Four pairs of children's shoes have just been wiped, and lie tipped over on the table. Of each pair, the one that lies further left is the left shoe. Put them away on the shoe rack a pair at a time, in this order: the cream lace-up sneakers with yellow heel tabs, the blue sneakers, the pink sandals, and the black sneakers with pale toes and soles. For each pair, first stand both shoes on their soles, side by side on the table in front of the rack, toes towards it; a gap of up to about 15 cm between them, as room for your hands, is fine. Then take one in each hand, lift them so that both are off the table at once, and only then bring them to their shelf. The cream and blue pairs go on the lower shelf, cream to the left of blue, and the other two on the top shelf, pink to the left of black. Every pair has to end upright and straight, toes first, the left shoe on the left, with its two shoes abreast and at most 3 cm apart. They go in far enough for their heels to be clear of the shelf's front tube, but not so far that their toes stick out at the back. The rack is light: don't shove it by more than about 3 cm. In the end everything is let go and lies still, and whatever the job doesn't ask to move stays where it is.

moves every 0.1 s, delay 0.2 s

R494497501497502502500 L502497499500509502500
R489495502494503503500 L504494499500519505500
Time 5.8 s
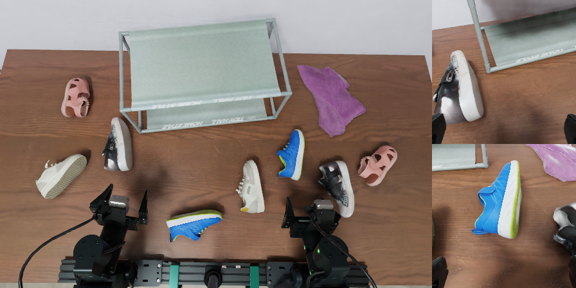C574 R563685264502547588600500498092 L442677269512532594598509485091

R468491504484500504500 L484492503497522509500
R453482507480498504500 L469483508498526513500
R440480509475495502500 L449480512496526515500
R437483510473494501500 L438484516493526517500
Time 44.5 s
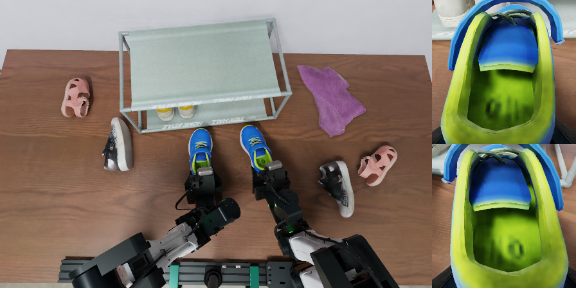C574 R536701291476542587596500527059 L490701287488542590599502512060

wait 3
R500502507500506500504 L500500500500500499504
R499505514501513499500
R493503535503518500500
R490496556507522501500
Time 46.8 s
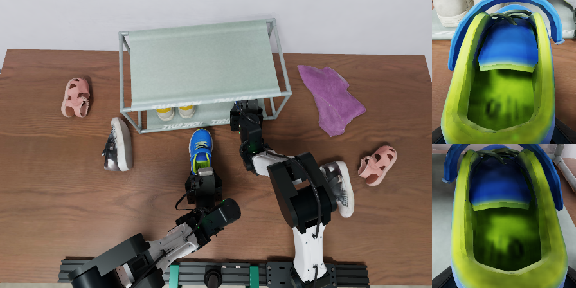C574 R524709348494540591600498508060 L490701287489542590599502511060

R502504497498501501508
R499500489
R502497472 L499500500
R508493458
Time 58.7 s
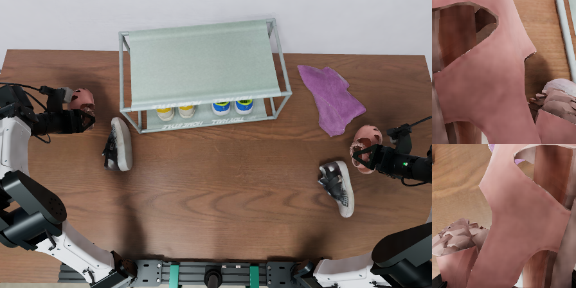C574 R603683295456582536585551488060 L400692323536582544593465489061

R409505498497484521500 L561473439502493484500
R406515489494490518500 L562476441501493483500
R406516485493494515500 L564480442500493482500
R408513484492496514500 L570495452497495480500
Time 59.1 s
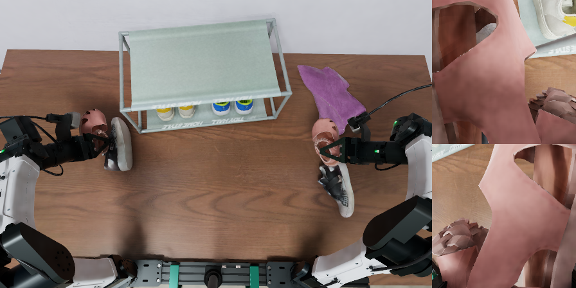C574 R576682297431570518572568510060 L417683302545576548587451497061

R409513481489496514500 L573507461495497478500
R410516480487496514500 L577528473489499476500
R412518478486496513500 L578543480485500475500
R413522476484496512500 L576548485485502476500
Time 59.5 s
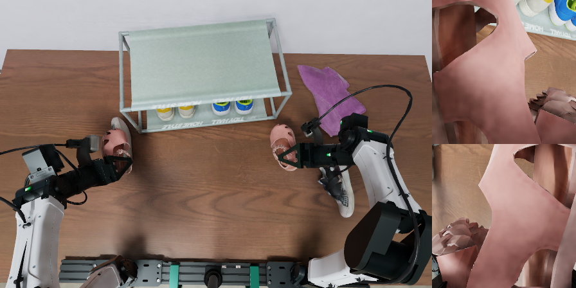C574 R548689295425566510566573517060 L438682288555567550577436500061

R415526474482496511500 L571549485485503478500
R426527475484496509500 L556545486488503483500
R436530476485495508500 L542541486490503488500
R458534478486496506500 L524534487494501494500
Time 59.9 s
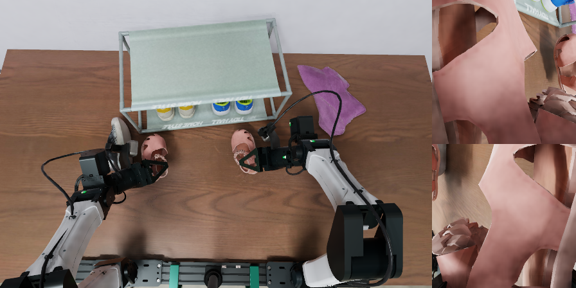C574 R520695293420560503559577524060 L462695288571555544563422497061

R473536479488497504500 L512528487496501498500
R487531481490498503500 L506521487497501499500
R493527482491498502500 L504515489
R495522482491498502500 L504511489499502501514
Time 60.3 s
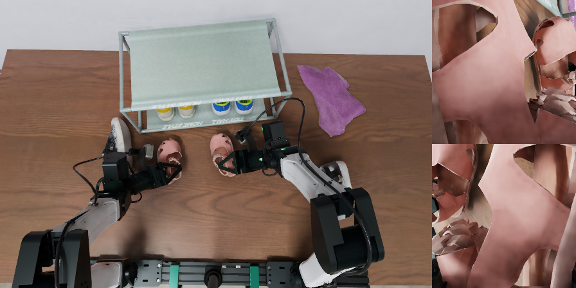C574 R507702292418557499555580525060 L469704288575551541557418498061

R495519482491497502500 L504508488
R496517483492497501514 L500502490502501501506
R497516484493497501512 L494499492504500502500
R502506492497497502508 L488491493507501503504
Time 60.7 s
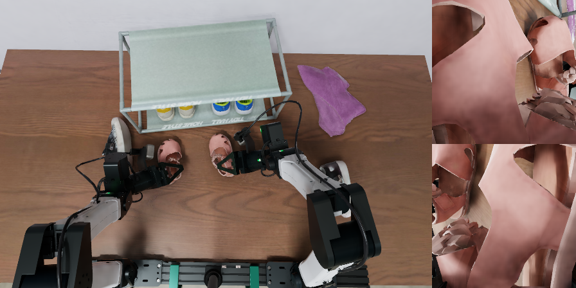C574 R506704292417556500554580525062 L469704288576550541556417497073

R508495500501497503500 L483483494510502504505
R517490499501498502509 L477481490508500506511
R524484503501499502509 L473481488506498508508
R526487495500504495511 L476488486505492517507
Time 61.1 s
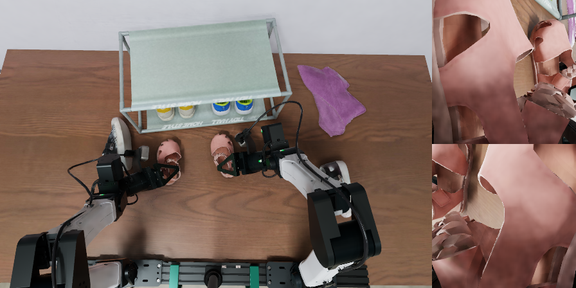C574 R508705291418557498555580523074 L465703286575551542557418499079

R526491490500509489508 L481495486505487526500
R520497485509517477505 L483497488509478537500
R517505482516526467500 L482502487510470543500
R514501484527531461500 L482490493516467544500
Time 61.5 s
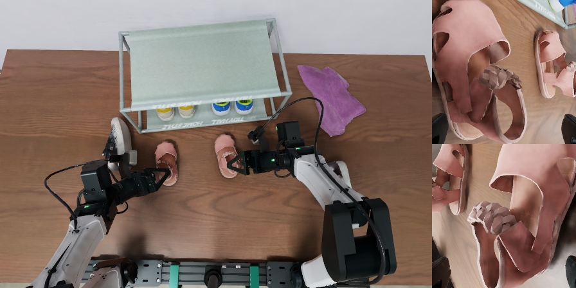C574 R517699292422562507562575523088 L459696282563559551569428499087

R515497487534533459500 L479481498520465544500
R515494489536531460500 L481484497519468543500
R515491490537529461500 L484487495517471543500
R511494492530522469500 L488485497516479537500
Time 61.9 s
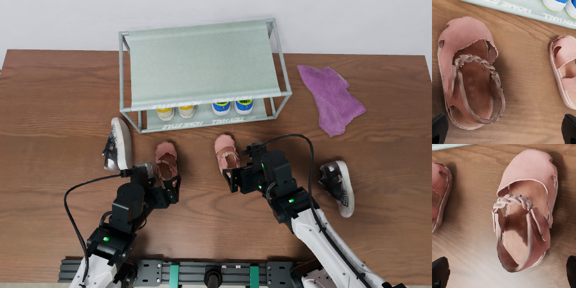C574 R515691286449571549586540531089 L465691278528566569592460500087

R509496493524516475500 L491482501516484528500
R509503495513510484500 L491486502511490518500
R507510494505505490500 L493490502507494510500
R508515495500503493500 L494491502506496505500
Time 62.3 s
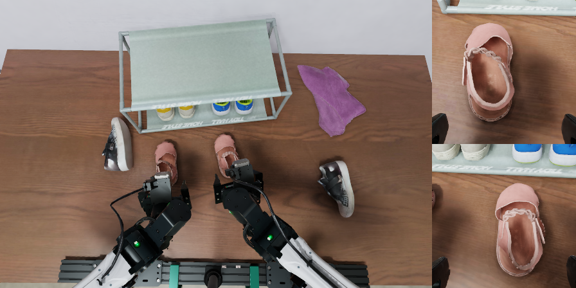C574 R511685283475560576596508526089 L467691274497565576600495508087

R505517494498501494500 L495493501505497503500
R505517494497500495500 L496494501504498503500
R504518493497500495500 L496494501504498503500
R504518493497500495500 L496494501504498503500
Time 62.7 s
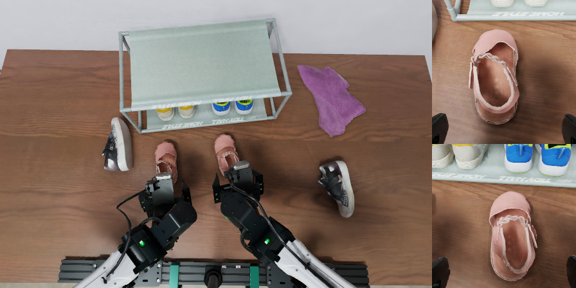C574 R512684283479557580597504523089 L466690275492563577599499510087

R504518493497500495500 L496494501504498503500
R503515495497500496500 L496495501503498502500
R502509497498500497500 L497497501502499501500
R501504498 L499497500
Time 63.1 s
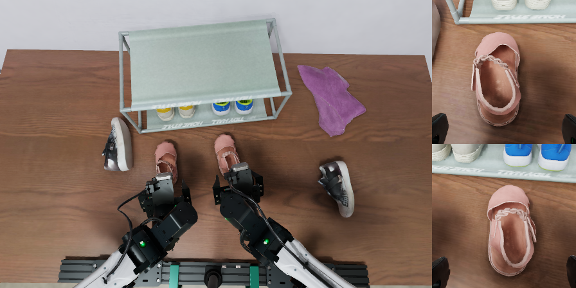C574 R512686282480559579597501523089 L466689275491562578599501511087

R501503499 L500498500
R501502499
R501502499
hold
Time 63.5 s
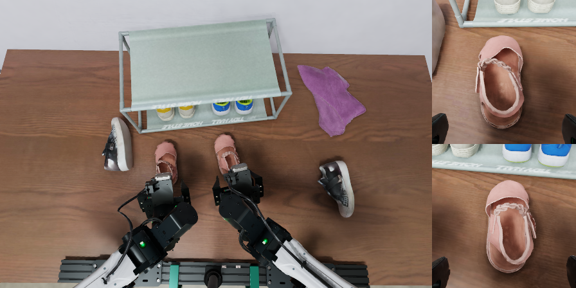C574 R512687282481559578597500523089 L465689275489560579599502512087

hold
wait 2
R504504503501501499500 L492510500500499504500
R508509506501502497500 L484519500499498508500
R508519512504502497500 L480531505502497510500
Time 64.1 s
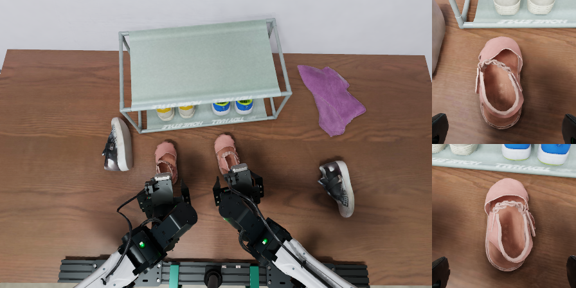C574 R513688281482560578597500523089 L465688275490560579599501512087

R507526517507501497500 L476542508503497513500
R507533521509501497500 L476546511504497513500
R507537523509500497500 L477547511504498513500
R504533523508500497500 L480544509502498511500
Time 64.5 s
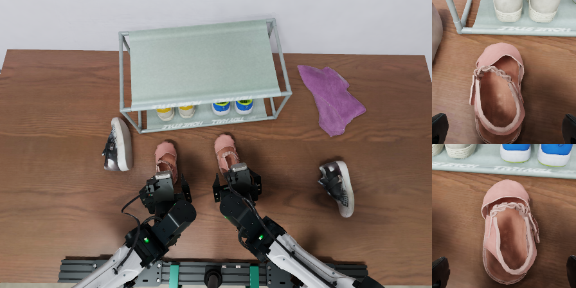C574 R512694285481554582598501522089 L464694280488553584599499515087

R503529521507500498500 L481541505499499511500
R498517519506500499500 L484532503499499508500
R497510517505500500500 L486526501499499506500
R495500515504500501500 L487520497497500505500
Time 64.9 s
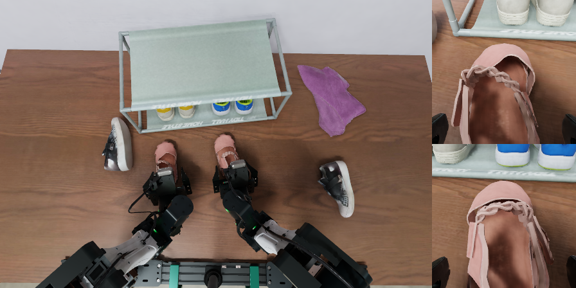C574 R512704292481544588598501520089 L463703287485544589599499517087

R495495514504500502500 L487515495497500505500
R495491513504499502463 L489511494497500504464
R496492512503499502463 L490511492496500504464
R495495506502498500474 L496508494497501503474
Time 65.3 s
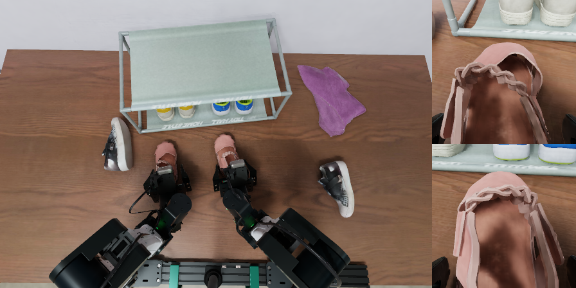C574 R512708294482543588598501520079 L462706289484541590598499518078

R494499500501497499484 L502506497498502502484
R494498500501497500486 L501505497498502502486
R496497502501498500486 L500505498498502502486
R495488503502498501486 L502494500500502500486
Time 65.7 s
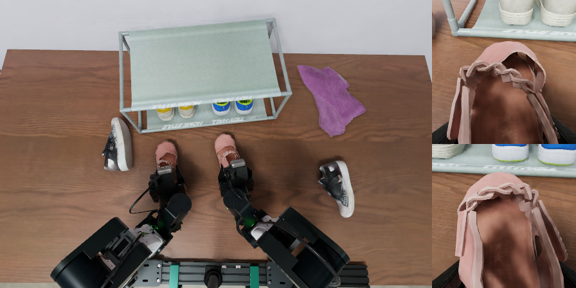C574 R512707294482543589598500520058 L462706289484541590598499518058

R494479504503498502490 L504484503502502499490
R494466503503498502490 L503473501501502499490
R494455504504498502490 L501466500500501500490
R492451505504498503490 L500466499500501500490
R491454506504498503490 L501469500500501500490
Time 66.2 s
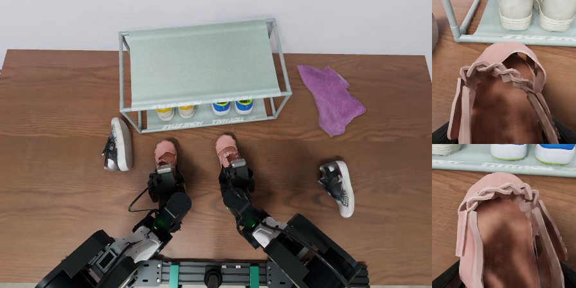C574 R513705293483545587598498520057 L462702288483542589598501518057

R489463509505498504490 L502482501
R488470510506498505490 L502491501
R489477509505498504490 L502498501
R490480508505498503490
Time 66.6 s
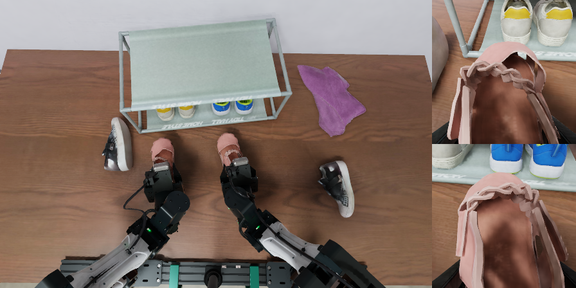C574 R514697292484546587598498520057 L461693288483543589598501518057

R489479509505498504490
R489479509505498504490
R491482508505498504490
R494489504503498502490
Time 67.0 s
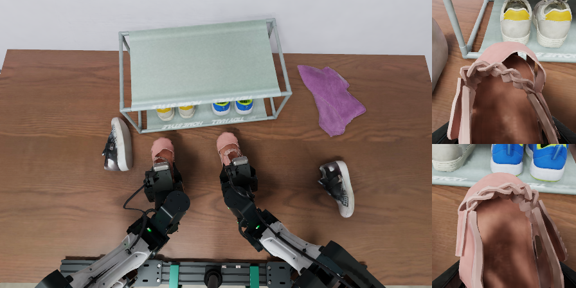C574 R513696293483545587598498520057 L462693288483542589598501518057

R497496502
R498498501
R499498501
hold
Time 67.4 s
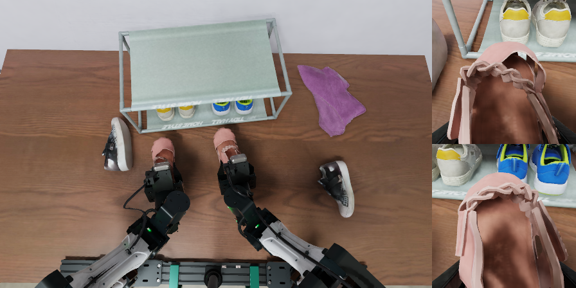C574 R511693294481542589598499522057 L462693288484543589598501517057

hold
hold
hold
R501501500500500500504 L501490503501501500504
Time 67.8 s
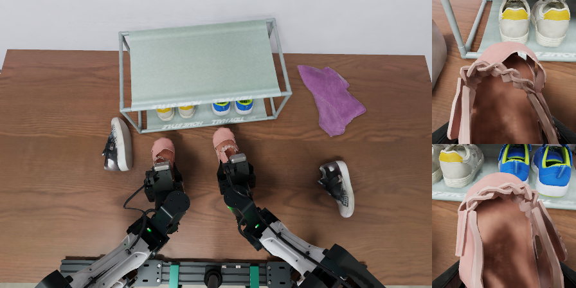C574 R511692295480542589598500522057 L462693288484543589599501517057

L503480505502503500500
L504458510503504499500
L504442513504505500500
L503427516505505499500
L502421517504506500500
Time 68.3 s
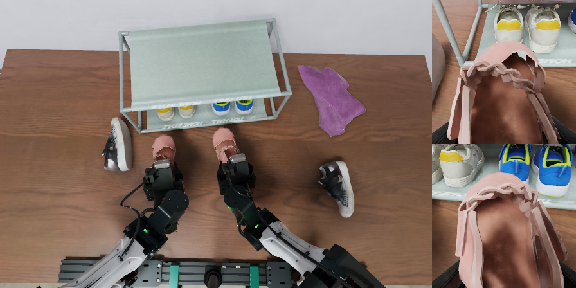C574 R511692295480542589597500522058 L463685289487542590599502513057

L502435525501506501500
L502450532499506502500
L499476545497506502500
R500502499 L497494554496505502500
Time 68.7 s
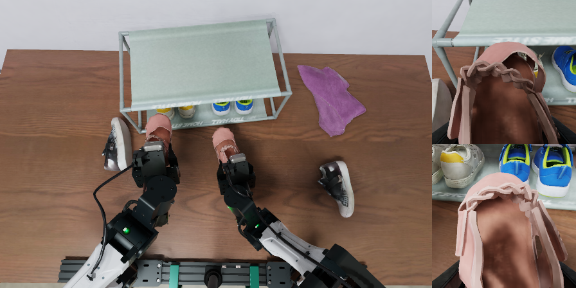C574 R511692295480542589597500522058 L463660296491539592600501510057

R500502499 L495506563496504501500
R501502499 L496507568497504500500
R501502500 L495507570499503500500
R501502499 L494507571
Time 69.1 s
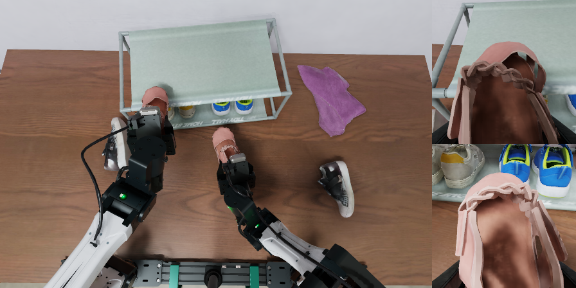C574 R511692295480541589597500522058 L461655314491541591600502509057

R501502499 L494509566499502499500
R501502499 L493510562
R501502499 L494513548499501498500
R501502499 L495517536498500499500
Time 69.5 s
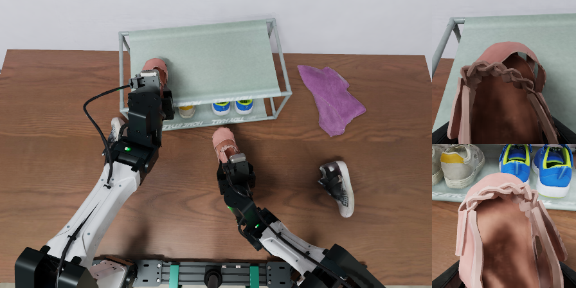C574 R511692295480541589597500522058 L459657337491542590600502509057

R501502500 L496522519497500499500
R501502500 L495528510495500500500
R501502499 L495528505495499500500
R501502499 L495526504495499500500
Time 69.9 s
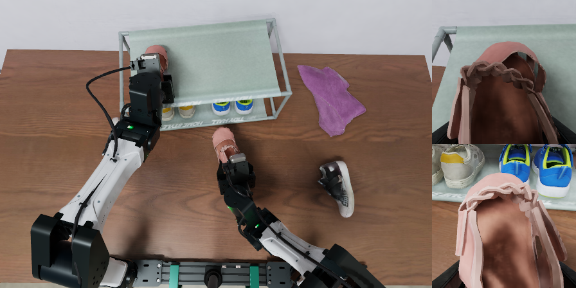C574 R511692295480541589597500522058 L458659347491543590600501509057

R501502500 L495524503495499500514
R502502500 L495523503496499500513
R497499497 L500515497497500500508
R493496495500500500500 L505504491498501499500
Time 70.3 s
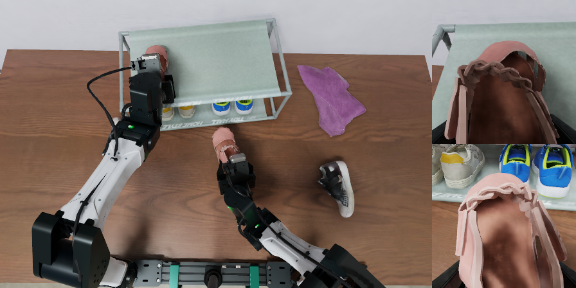C574 R511692295480541589597500522058 L458660347491543590600502509066

R493488496501502502500 L505497479
R493478499503504504500 L504490469499500499500
R485453501506508506500 L505485454
R474431502508511508500 L504486445
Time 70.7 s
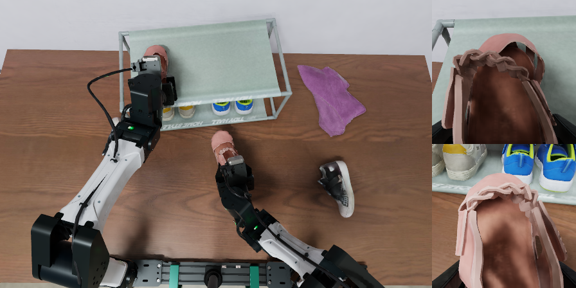C574 R510693292480544587597498523058 L459660344492545589600502508069

R461417507509511508500 L501495439498497498500
R457416512509512507500 L499499438498497497500
R455422518507511506500 L483516445493497495505
R454429523506509504500 L468530453489497494505
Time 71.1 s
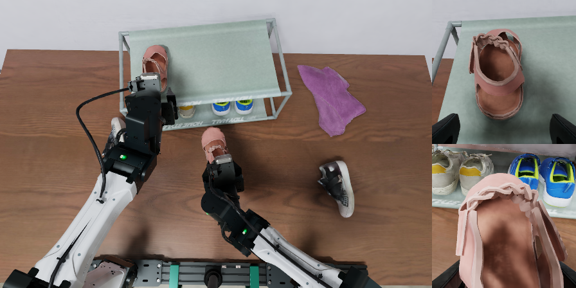C574 R500679292485544589598496519058 L462651326495543590600502505069

R464448537504508502500 L455548463483498493508
R472461548502506501500 L448560468480499491506
R482479558501504501500 L447566470479500490508
R489490567500502501500 L449567469479502490506
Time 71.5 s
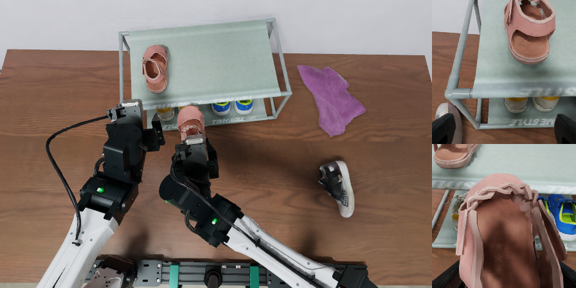C574 R485659300490540591599496513058 L450657311493553585600499509078

R490497570 L452562472480503491508
R487497571 L454558474481502491506
R486497569500498502500 L468544482486502493500
R487496568 L480534486489502495500
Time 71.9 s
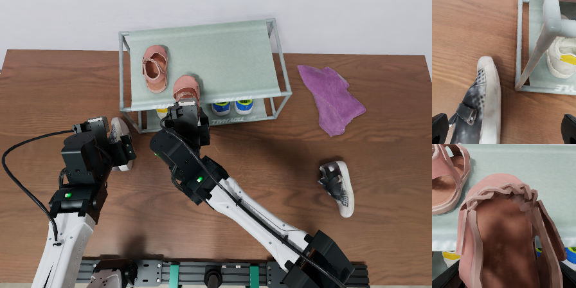C574 R482658322495541591600497507058 L428673303492569572598493518088

R490501557 L491525489493502496500
R492505547499499501500 L494522491494501496500
R494508529498499500500 L498521492494501496500
R496510517497499500500 L500521492494500497500
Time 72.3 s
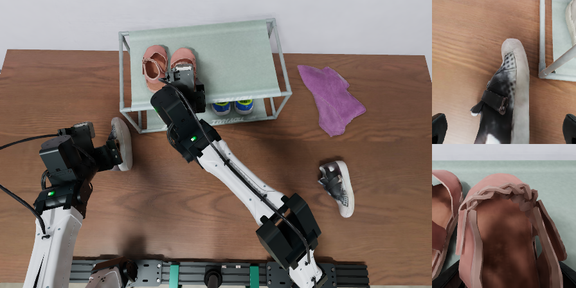C574 R479660343495541591600498507058 L419679300494574567598491519089

R499511509497499500500 L501519493495500497500
R500511507 L501518493495500497500
R500511507498499500514 L501518493495500497500
R500510506498499500508 L501518493495500497500
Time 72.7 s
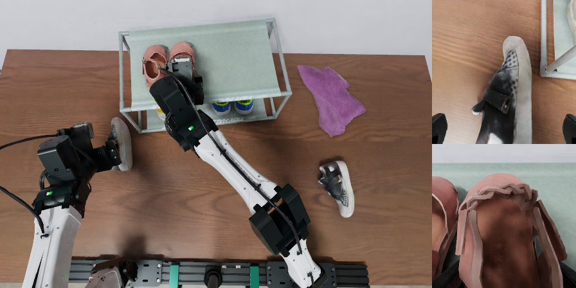C574 R478661348495542591600498507058 L419679299494575566598491519089

R499506500498499500508 L500516494496500498500
R498497494 L500510496497500499500
R499490485 L500505498
R500485478
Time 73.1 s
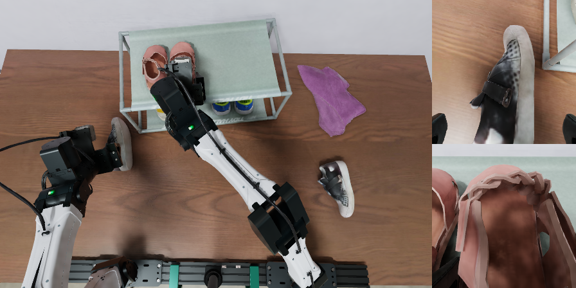C574 R477663348494543590600498508069 L419683298496577563598490519089

R503474463
R505466451502501502500
R507462441502501504500
R511461438503501505500
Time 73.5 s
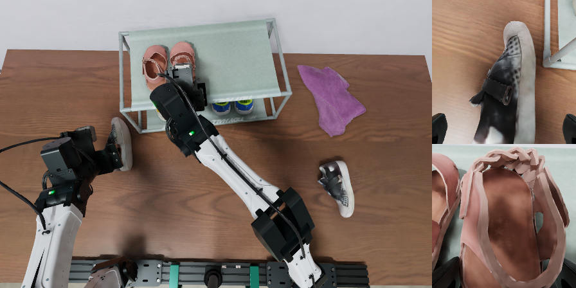C574 R478663341494546589600496509070 L419684298496578563598490519089

R525472445497501504500
R538484452491501503500
R555498464484501502500
R566508473478501502500
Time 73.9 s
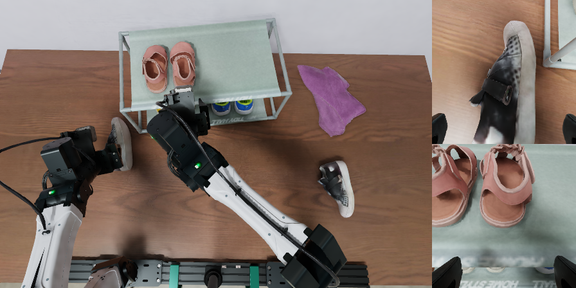C574 R482655321492548587599497512070 L419684298496578563598490519089

R575514479474501500507
R574517478473499500507
R571518475473498500506
R571518474473497499500
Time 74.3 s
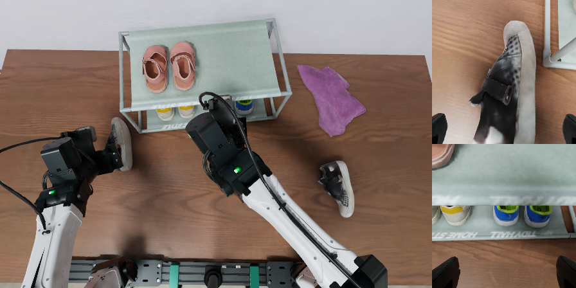C574 R507659312499570572599494508075 L419684298496578563598490519089

R570519477473496498500
R570519481473496497500
R571519481473496497505
R571518483474496497505
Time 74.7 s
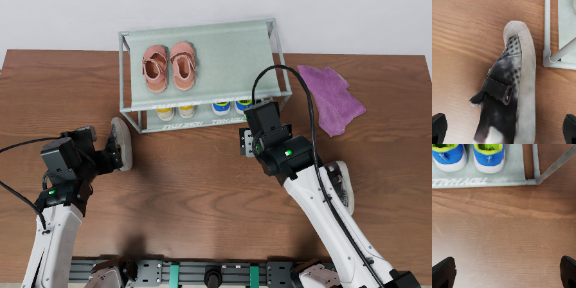C574 R535668304506590544599491506079 L419684298496578563598490519089

R572518484474497497505
R574518483473497496500
R574515483474498496500
R574514483475499496500
